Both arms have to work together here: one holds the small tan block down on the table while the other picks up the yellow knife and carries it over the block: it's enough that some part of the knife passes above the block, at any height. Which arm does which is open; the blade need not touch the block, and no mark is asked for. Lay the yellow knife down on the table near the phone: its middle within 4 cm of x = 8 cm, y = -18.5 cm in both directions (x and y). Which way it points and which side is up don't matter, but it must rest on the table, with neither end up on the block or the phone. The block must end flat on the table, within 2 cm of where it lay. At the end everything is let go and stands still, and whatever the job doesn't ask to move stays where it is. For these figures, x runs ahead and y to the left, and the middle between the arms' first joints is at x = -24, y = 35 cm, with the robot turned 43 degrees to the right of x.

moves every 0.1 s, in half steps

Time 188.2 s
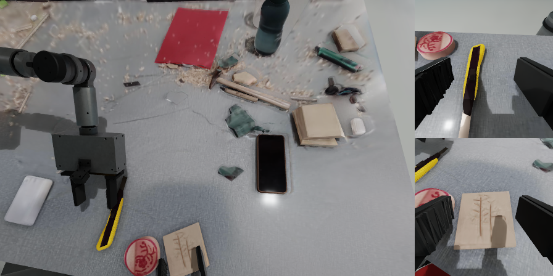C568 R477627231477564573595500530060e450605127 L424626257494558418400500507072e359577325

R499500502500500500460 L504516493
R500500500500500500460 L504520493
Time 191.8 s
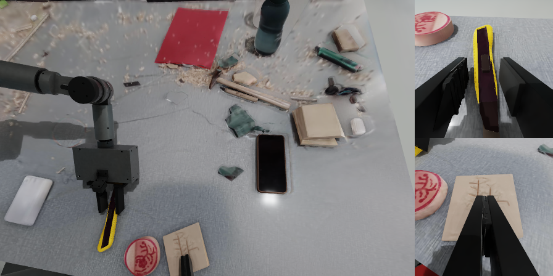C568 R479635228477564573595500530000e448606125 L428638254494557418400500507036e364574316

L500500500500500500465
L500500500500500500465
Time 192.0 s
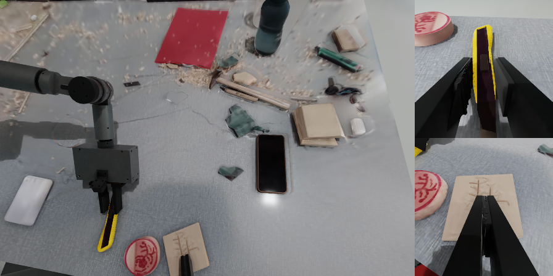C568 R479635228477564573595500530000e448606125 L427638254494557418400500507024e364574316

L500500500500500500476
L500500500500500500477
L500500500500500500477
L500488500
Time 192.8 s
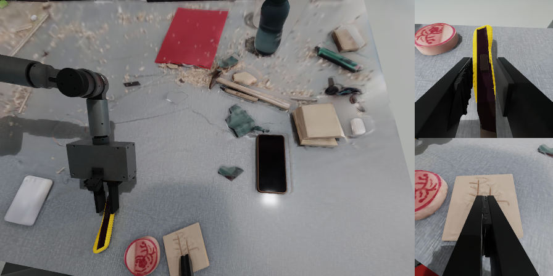C568 R479635228477564573595500530000e448606125 L428632255495557418400500507024e363574320

L499480502
L500476503
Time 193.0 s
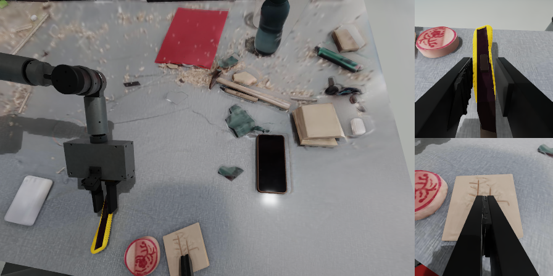C568 R479635228477564573595500530000e448606125 L428630255495557418400500507024e363574321

L502472501
L500472500
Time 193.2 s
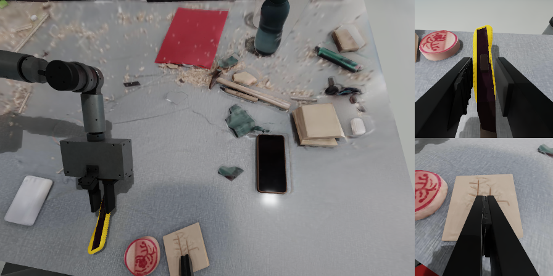C568 R479635228477564573595500530000e448606125 L428628255495557418400500507024e362574322

L500482500
L502492501
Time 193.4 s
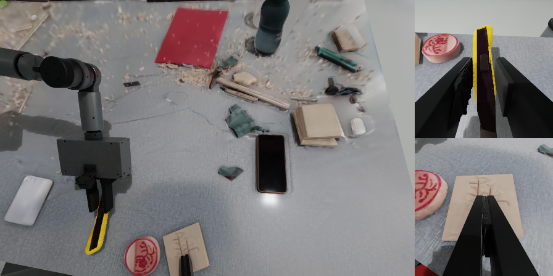C568 R479635228477564573595500530000e448606125 L428626255494557418400500507024e362573323

hold
hold
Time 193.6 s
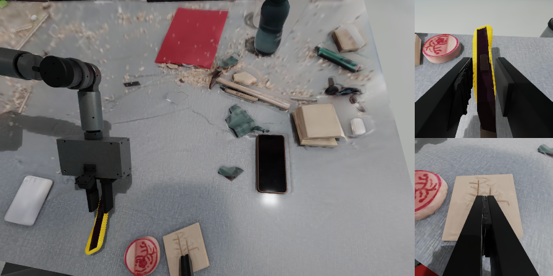C568 R479635228477564573595500530000e448606125 L428626255494557418400500507024e362573323

hold
L517500499502492501490e500500500
L562500497503474503490e507494495
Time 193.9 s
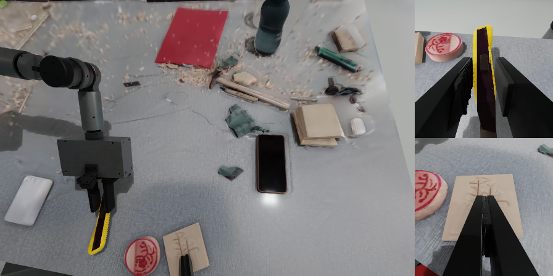C568 R479635228477564573595500530000e448606125 L431626255499558418400499501024e363573323

L611496502503456500490e513488487
L637490508503444500490e517486483
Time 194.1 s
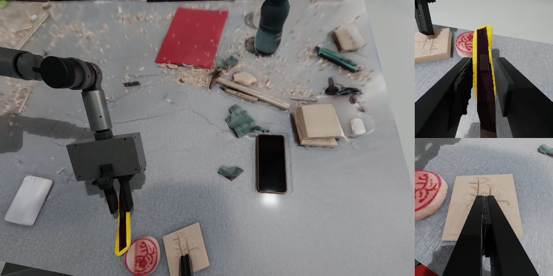C568 R479635228477564573595500530000e448606125 L445625255514559420402499482024e364571321

L638484516500444500490e517484483
L617480520497454497490e517484483
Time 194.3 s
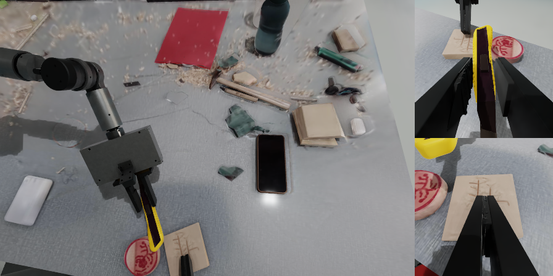C568 R479635228477564573595500530000e448606125 L459623257530558425408499462024e366570319

L574484515497470497490e509490492
L526492506498488499490e501498498
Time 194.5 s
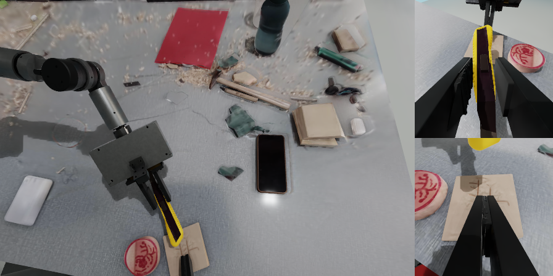C568 R479635228477564573595500530000e448606125 L466622258538557427411500454024e367569319

hold
hold
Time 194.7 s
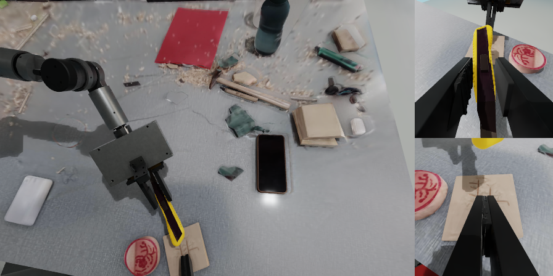C568 R479635228477564573595500530000e448606125 L466622259538557427412500453024e367569319

hold
hold
L503506503502498501490e501500498
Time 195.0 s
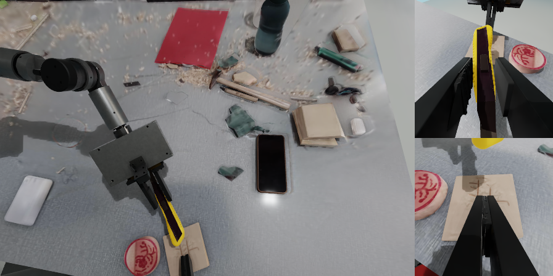C568 R479635228477564573595500530000e448606125 L466622259538557427412500453024e367569319

L517518511505488504490e497506497
L532528521506474505490e491514498
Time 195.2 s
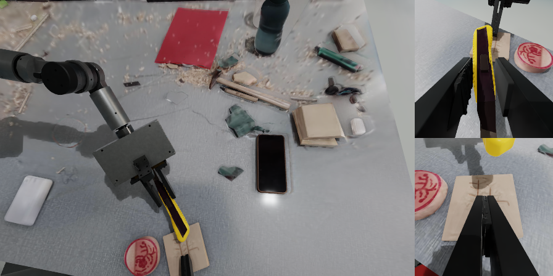C568 R479635228477564573595500530000e448606125 L469624261542559432415499447024e367570318

L539530528506466502490e486520501
L539526528504466501490e484522500
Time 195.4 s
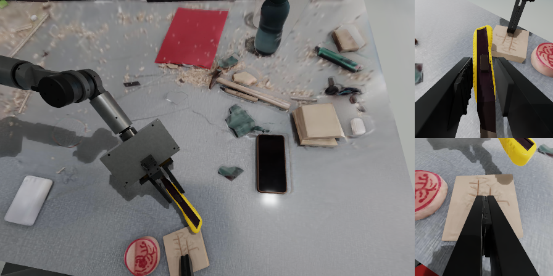C568 R479635228477564573595500530000e448606125 L473627264551561439423499436024e365572318

L540518523500466497490e487522497
L535508514497470495490e486520498
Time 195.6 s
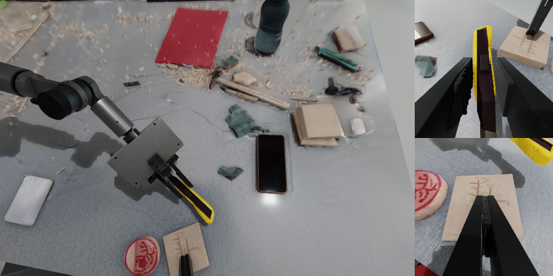C568 R479635228477564573595500530000e448606125 L478628266559560446433500426024e364574318

L525502508495478496490e488514498
L513498503497488497490e494510498
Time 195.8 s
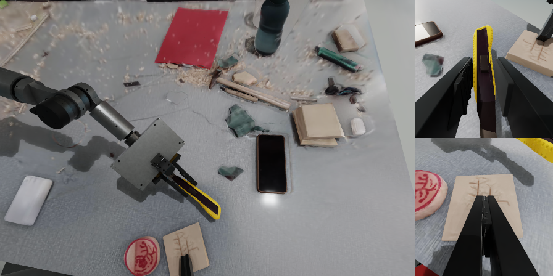C568 R479635228477564573595500530000e448606125 L480628267563558449438499422024e363575318

L504500501e497504500
hold
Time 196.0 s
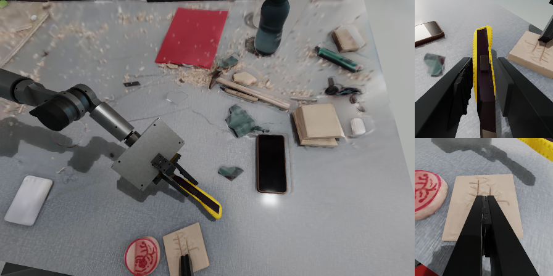C568 R479635228477564573595500530000e448606125 L480628267564558450439499421024e362576318

hold
hold
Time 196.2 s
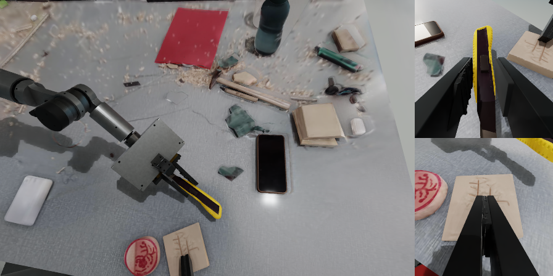C568 R479635228477564573595500530000e448606125 L480628267564558450439499421024e362576318

hold
L509504502500492500490
L518506507500482500490
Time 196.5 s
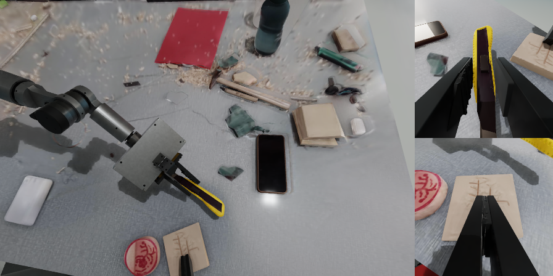C568 R479635228477564573595500530000e448606125 L482628268566558451441499419024e362576318

L519510505501480498490
L519512505501480498490
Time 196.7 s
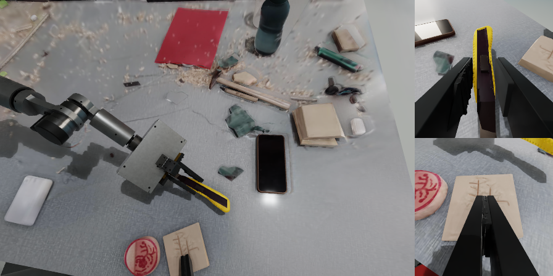C568 R479635228477564573595500530000e448606125 L485630269571557459450499414024e362577316

L517512504500480500490
L519510505500480500490
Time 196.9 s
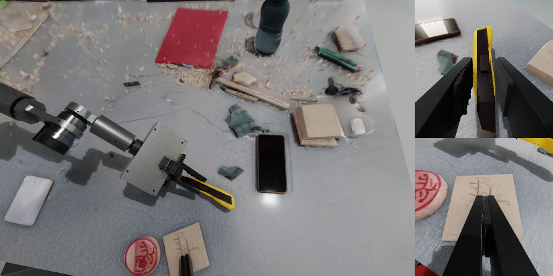C568 R479635228477564573595500530000e448606125 L487630269574557464457499410024e362578314

L510506501500490500490
L510504501503490500490
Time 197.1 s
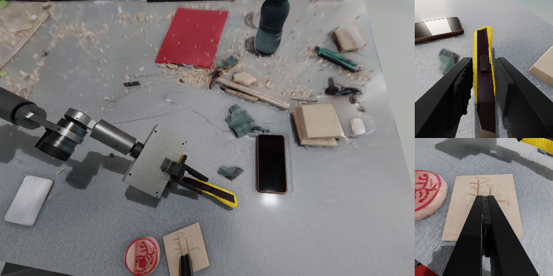C568 R479635228477564573595500530000e448606125 L488631269575557468461499408024e362578312

L515508504500484500490e506496484
L512506502500488500490e507494488
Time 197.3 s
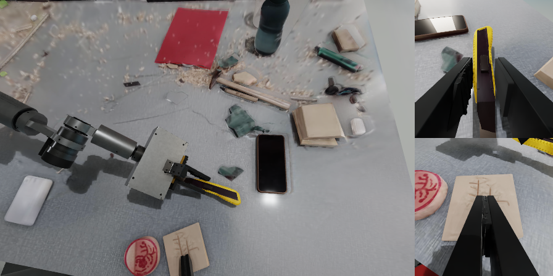C568 R479635228477564573595500530000e448606125 L489632270577558472466499406024e363578310

L510508503503490500490
L513506503501490498490
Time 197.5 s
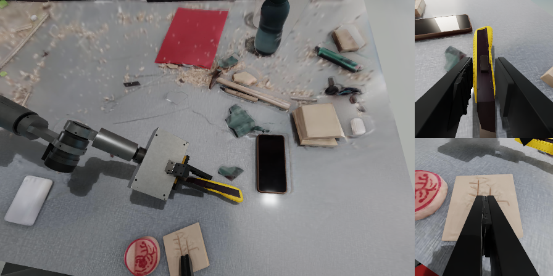C568 R479635228477564573595500530000e448606125 L490633270578557475470500405024e363578308

L510506501500490500490
L507504501500492500490
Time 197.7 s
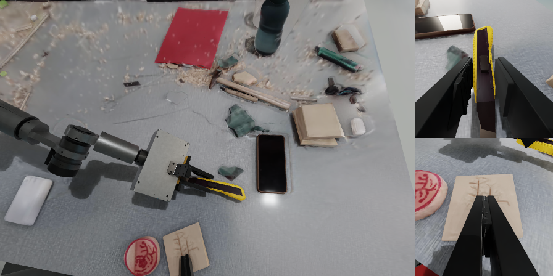C568 R479635228477564573595500530000e448606125 L491633271579557478473500404024e363578306

L507506501500496500490
L506506502499496502490e508490496
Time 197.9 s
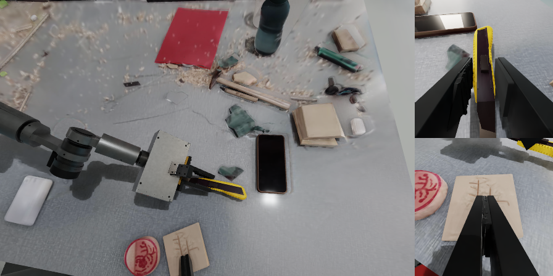C568 R479635228477564573595500530000e448606125 L492634271579558479475500403024e364578305

L507504501500494500490e508488496
L506506502
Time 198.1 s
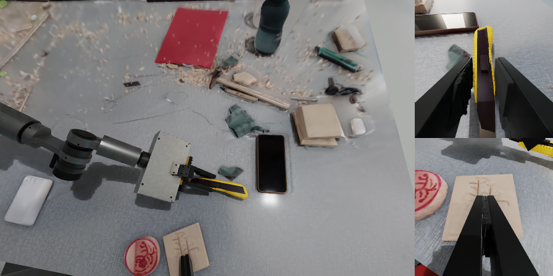C568 R479635228477564573595500530000e448606125 L493635271580557481477499403024e365577304

L503506503500498500490
L504502501
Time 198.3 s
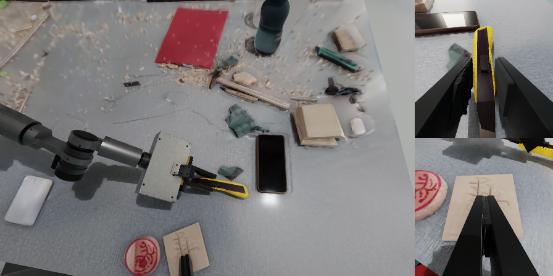C568 R479635228477564573595500530000e448606125 L493635272580558482478499402024e365577303

L503504500
L503504500
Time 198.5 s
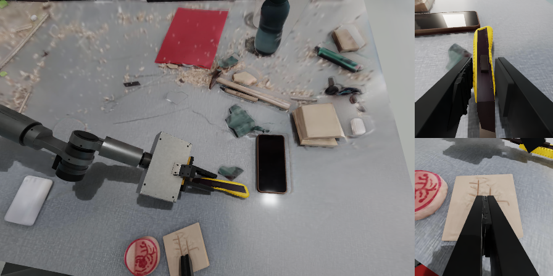C568 R479635228477564573595500530000e448606125 L494636272580557482478499402024e365576303

L503504500
L502504501
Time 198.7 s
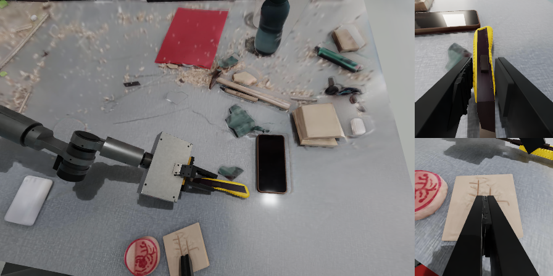C568 R479635228477564573595500530000e448606125 L494636272580557482478499402024e365576302

L500504500
L501504498
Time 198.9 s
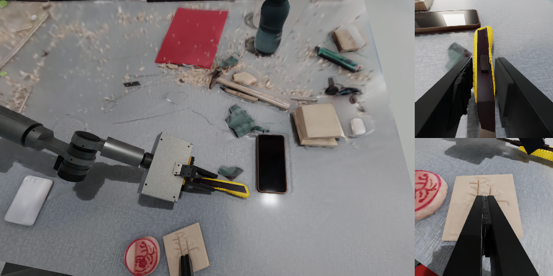C568 R479635228477564573595500530000e448606125 L494636272580557482478499402024e366576302

L503504500e507488501
L502504501e506488505
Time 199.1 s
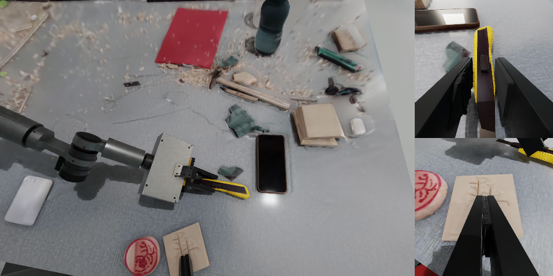C568 R479635228477564573595500530000e448606125 L494637271580557481478499402024e366575301

L500504503
L500504500
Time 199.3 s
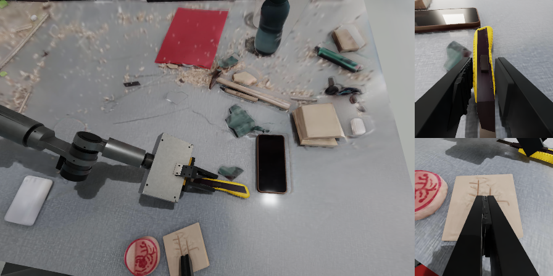C568 R479635228477564573595500530000e448606125 L494637272580557482478499402024e366575302

L500504500
L500504500
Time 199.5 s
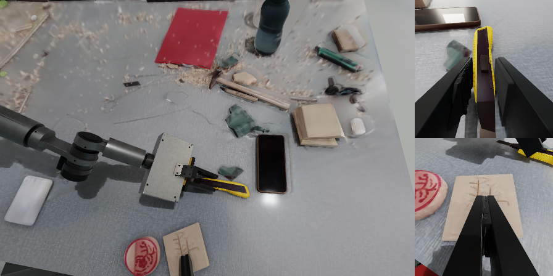C568 R479635228477564573595500530000e448606125 L494638272580557482478499402024e366575301

L501504498
hold
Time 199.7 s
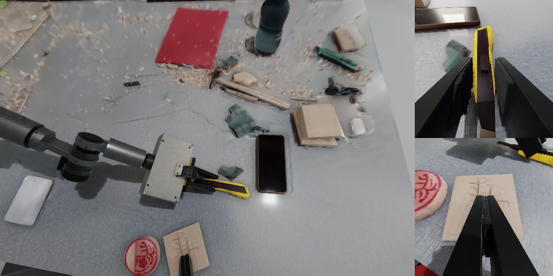C568 R479635228477564573595500530000e448606125 L494638272580557481478499402024e367574301

hold
hold
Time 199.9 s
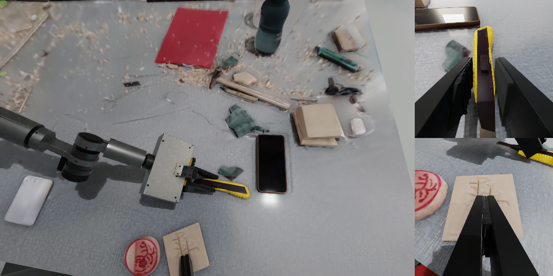C568 R479635228477564573595500530000e448606125 L494638271580557481478499402024e367574301

hold
L500500500500498500518
L500500500500498500518
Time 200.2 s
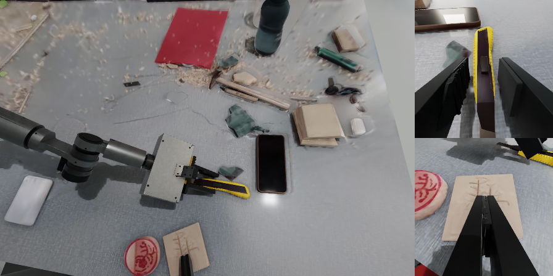C568 R479635228477564573595500530000e448606125 L494638271580557482478500402038e367574300

L500500500500500500508
hold
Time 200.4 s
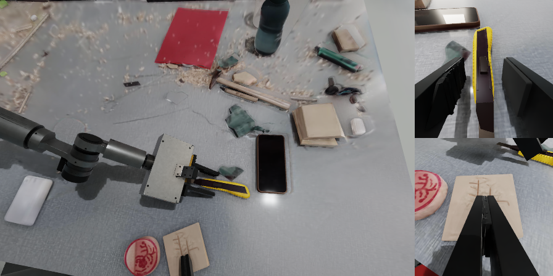C568 R479635228477564573595500530000e448606125 L494638271580557482478499402042e367574300

hold
hold
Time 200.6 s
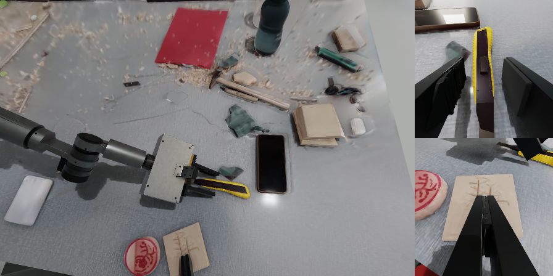C568 R479635228477564573595500530000e448606125 L494638271580557482478500402042e367575301

R499490502 L496488502500500500530
R496478505 L493476502500500500530
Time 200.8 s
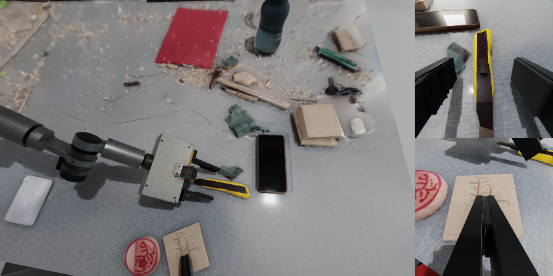C568 R478635228477565573595500530000e448606125 L494636271580557482478500402069e366575303

R498474506 L492474504500500500507
R499474507 L492476504
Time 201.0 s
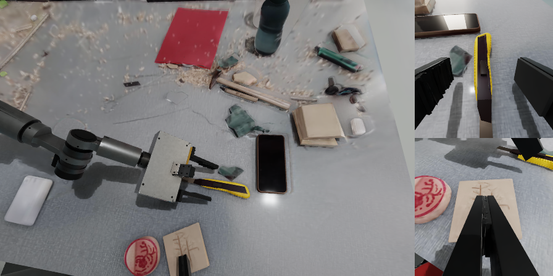C568 R478632229477565573595501530000e449606125 L493633272580557482478500402072e365575306

R501476498501500498540 L489476501
R505478488501500498540 L486478504
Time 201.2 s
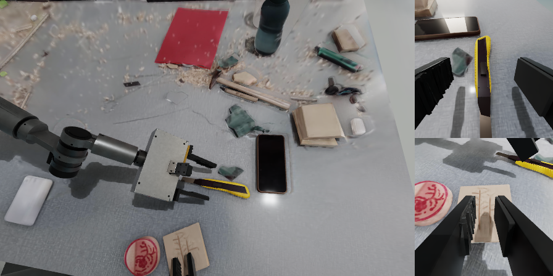C568 R478629229477564573595499530031e449605126 L492631272580557482478500402072e365576309

R506478484500500500540 L486478504
R506478484500500500532 L486478504e495494535
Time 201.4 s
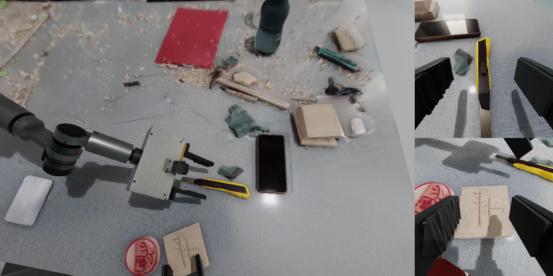C568 R479627227477564573595499530063e450605125 L490629272580557482478499402072e364576313

R506476484500500500515 L483476504e496492536
R504478485 L484478507
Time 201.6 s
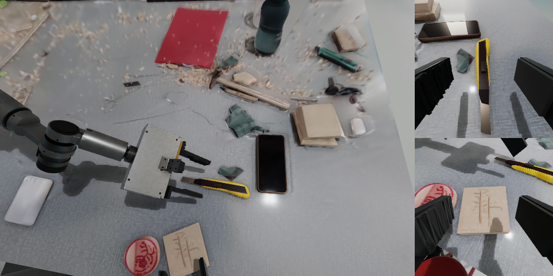C568 R479624225477564573595500530072e451604124 L488626273580557482478499402072e363575316

R504478485 L485478506
R504478485 L486478504
